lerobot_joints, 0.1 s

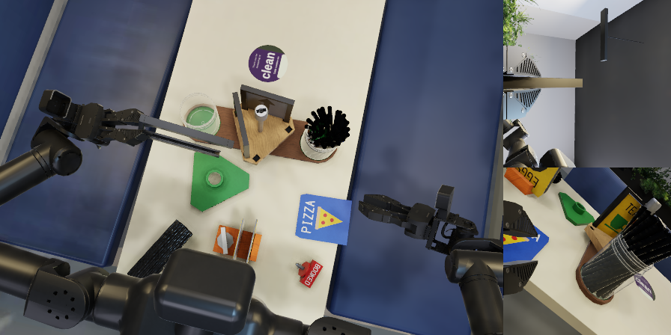R joints -66 -97 99 -98 -82 12 63, 338 -341 85, 18 87 -46, 66 -45 -60, 31. L joints -103 86 -126 -118 108 -38 -72, 339 195 428, 0 -87 50, -100 1 0, 14. Camera 166 -68 1259, 17 4 -98, 22 -98 -1
{"right_j1.pos": -66.3, "right_j2.pos": -96.7, "right_j3.pos": 98.9, "right_j4.pos": -98.5, "right_j5.pos": -82.1, "right_j6.pos": 11.6, "right_j7.pos": 63.0, "right_grip.pos": 29, "left_j1.pos": -102.7, "left_j2.pos": 86.3, "left_j3.pos": -125.5, "left_j4.pos": -118.5, "left_j5.pos": 107.8, "left_j6.pos": -38.0, "left_j7.pos": -72.0, "left_grip.pos": 13}

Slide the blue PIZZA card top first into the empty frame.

{"right_j1.pos": -64.3, "right_j2.pos": -95.1, "right_j3.pos": 101.9, "right_j4.pos": -92.3, "right_j5.pos": -89.4, "right_j6.pos": 12.3, "right_j7.pos": 66.4, "right_grip.pos": 28, "left_j1.pos": -102.7, "left_j2.pos": 86.3, "left_j3.pos": -125.5, "left_j4.pos": -118.5, "left_j5.pos": 107.8, "left_j6.pos": -38.0, "left_j7.pos": -72.0, "left_grip.pos": 0}
